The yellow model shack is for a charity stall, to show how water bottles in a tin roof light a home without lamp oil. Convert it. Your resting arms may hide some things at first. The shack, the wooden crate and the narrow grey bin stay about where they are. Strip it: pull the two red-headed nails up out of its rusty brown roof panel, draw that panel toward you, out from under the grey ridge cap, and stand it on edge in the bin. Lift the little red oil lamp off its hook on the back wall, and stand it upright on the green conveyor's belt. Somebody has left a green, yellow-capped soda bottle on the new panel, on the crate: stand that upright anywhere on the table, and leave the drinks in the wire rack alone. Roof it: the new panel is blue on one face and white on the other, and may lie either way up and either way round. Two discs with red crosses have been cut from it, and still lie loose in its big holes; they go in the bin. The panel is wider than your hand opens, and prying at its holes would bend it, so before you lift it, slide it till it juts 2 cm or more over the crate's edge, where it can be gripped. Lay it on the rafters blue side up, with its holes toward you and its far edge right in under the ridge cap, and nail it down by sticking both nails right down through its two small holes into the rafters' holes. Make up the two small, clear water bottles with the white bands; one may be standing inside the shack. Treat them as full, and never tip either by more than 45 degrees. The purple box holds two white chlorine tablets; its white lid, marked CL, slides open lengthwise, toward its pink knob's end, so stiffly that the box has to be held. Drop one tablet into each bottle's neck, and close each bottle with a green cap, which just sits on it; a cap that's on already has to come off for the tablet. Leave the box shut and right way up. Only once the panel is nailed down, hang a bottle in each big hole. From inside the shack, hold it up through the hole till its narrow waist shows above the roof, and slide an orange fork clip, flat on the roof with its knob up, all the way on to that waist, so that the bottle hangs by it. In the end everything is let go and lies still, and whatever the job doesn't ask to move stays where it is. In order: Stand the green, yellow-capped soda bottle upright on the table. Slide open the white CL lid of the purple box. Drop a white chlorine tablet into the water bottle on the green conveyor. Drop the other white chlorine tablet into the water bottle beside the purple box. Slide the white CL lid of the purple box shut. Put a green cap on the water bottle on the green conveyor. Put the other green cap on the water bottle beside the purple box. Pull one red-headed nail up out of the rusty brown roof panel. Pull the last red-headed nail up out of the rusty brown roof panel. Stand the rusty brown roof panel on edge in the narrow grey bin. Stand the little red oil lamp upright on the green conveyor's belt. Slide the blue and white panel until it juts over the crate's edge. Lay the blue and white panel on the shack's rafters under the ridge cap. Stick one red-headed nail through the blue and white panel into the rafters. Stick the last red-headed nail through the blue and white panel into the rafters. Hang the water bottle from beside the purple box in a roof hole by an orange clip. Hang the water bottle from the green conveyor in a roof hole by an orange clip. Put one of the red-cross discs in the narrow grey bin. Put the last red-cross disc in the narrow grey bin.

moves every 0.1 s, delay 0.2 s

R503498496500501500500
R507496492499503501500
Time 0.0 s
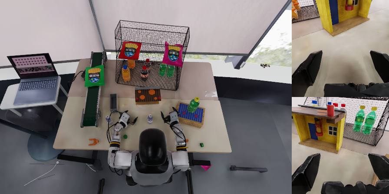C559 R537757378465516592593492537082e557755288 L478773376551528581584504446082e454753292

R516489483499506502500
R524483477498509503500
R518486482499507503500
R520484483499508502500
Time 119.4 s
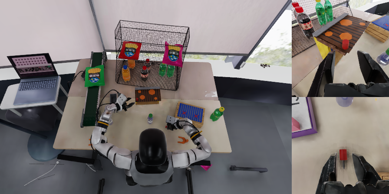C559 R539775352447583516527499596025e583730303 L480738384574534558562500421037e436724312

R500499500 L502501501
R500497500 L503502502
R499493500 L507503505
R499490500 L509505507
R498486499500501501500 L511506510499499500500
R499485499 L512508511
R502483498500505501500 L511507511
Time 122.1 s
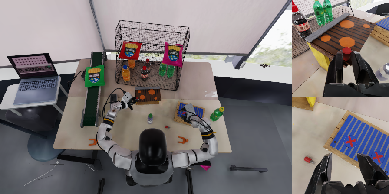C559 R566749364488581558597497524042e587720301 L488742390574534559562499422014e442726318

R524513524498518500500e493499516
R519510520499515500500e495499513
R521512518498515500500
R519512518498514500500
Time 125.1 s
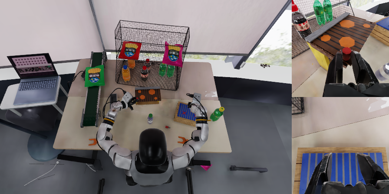C559 R584756387516582555596499473042e577720318 L488742390573535559563499422014e442726318

L498481501
L497482501
L496484500
L493487499
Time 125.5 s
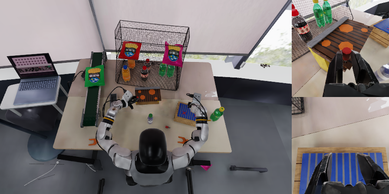C559 R584756387516582555596499473042e577720318 L489737390574534558562500421014e442724319

L492487490499499501490
L490485481498499502490
L488492470497501505490
L488499464495502507490
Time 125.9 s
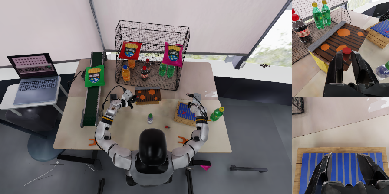C559 R584756387516582555596499473042e577720318 L488733387574535557561500421014e440722318

L491501474496502506490
L491511479496502507490
L488523481494503510490
L485524483494502510490
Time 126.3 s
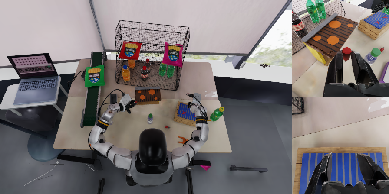C559 R584756387516582555596499473042e577720318 L486733377573543553558501419014e434719312

L486529486494502511490
L484535487493502512490
L483536488494503513490
L483536488494503513490
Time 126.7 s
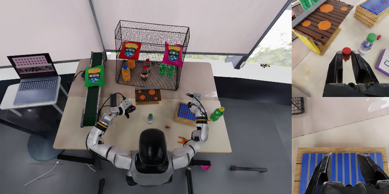C559 R584756387516582555596499473042e577720318 L484742370571554545554501416014e432718309

L482538487493503514490
L482536487493503514490
L482536488494503514490
L482535488494502513490
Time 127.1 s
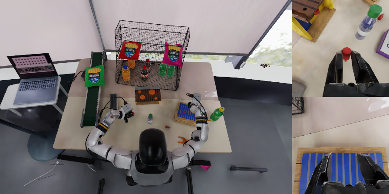C559 R584756387516582555596499473042e577720318 L481754365565567536548501412014e432719308

L483533490495501511490
L486523493496500508490
L488519495497500507490
L489517496497500506490
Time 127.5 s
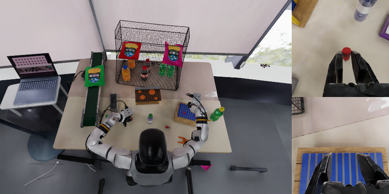C559 R584756387516582555596499473042e577720318 L478765361557577528543501410014e432720308

L489517497498499505490
L490514498498499504490
L490511499499499504490
L491511500499498503490
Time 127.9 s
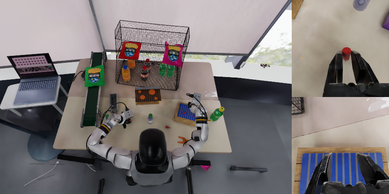C559 R584756387516582555596499473042e577720318 L477770359554581525541500409014e433721308

L492510501
L492510501
L491509501
L491508501
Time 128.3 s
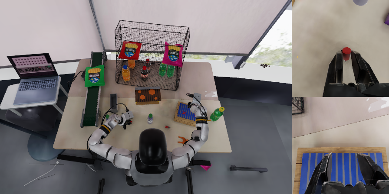C559 R584756387516582555596499473042e577720318 L477773358553582523541500409014e433722309

L492505501
L492504501
L492503501
L492503501
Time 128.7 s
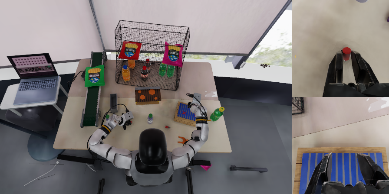C559 R584756387516582555596499473042e577720318 L476774358553582524541500409014e433723308

L492503501
L494501501
L496500501
L497500501
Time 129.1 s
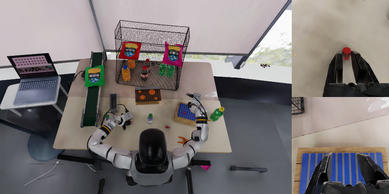C559 R584756387516582555596499473042e577720318 L475775358552582524542500409014e433723308

L498500501
hold
hold
hold
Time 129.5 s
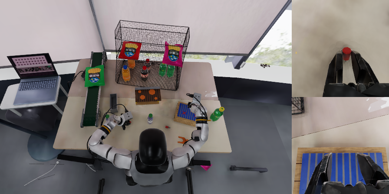C559 R584756387516582555596499473042e577720318 L475775358551582524542500409014e433723308

L500500500500500500514
L500500500500500500512
L500500500500500500510
hold
hold
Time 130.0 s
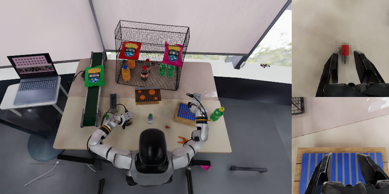C559 R584756387516582555596499473042e577720318 L475775359551582524542500409024e433723308

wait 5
L500498500
L500497500
L500492500
L502488500
L503485500
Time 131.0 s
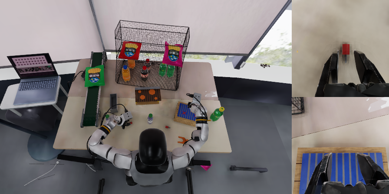C559 R584756387516582555596499473042e577720318 L474775359551583525543501410025e433723308

L505485499499500497500
L506487500497497493500
L508488501495494490500
L509490502493491486500
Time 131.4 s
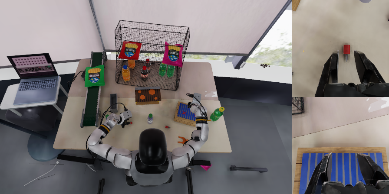C559 R584756387516582555596499473042e577720318 L474771359551582526543501410025e433721308

L511493502492489483500
L512494503492488481500
L511493504492488481500
L511492505492488481500
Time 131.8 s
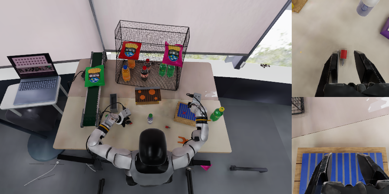C559 R584756387516582555596499473042e577720318 L476768360560576526552488416025e433722308

L511492504492487480500
L511492504492487480500
L511492504492487480500
L511491505493488481500
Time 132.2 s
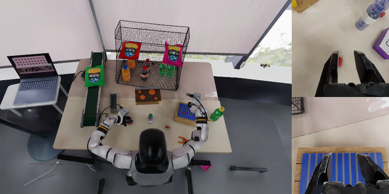C559 R584756387516582555596499473042e577720318 L479767361570565530560469426025e433725307

L512492505492488481500
L511491505492488480500
L511491504492488480500
L510491504493488480500
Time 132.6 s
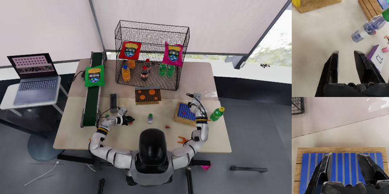C559 R584756387516582555596499473042e577720318 L481765363577552536562450439025e434729305

L511490505493488480500
L511489506493488480500
L510489506493487480500
L511489505493487480500
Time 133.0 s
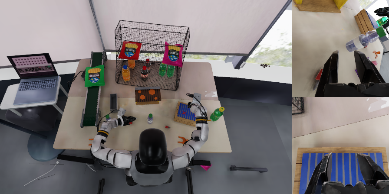C559 R584756387516582555596499473042e577720318 L484764364581539544558433454025e435734302

L511490505493488480500
L511487506494488480500
L511488505493488480500
L510489504493488480500e517522488
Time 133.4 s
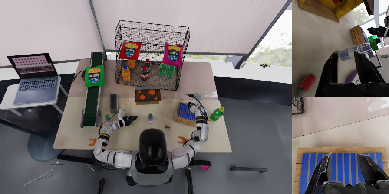C559 R584756387516582555596499473042e577720318 L486762366580526555548418469025e438739299

L511488504494489480500e521524488
L511488504494489480500
L508486507494489482500
L511479513494489481500
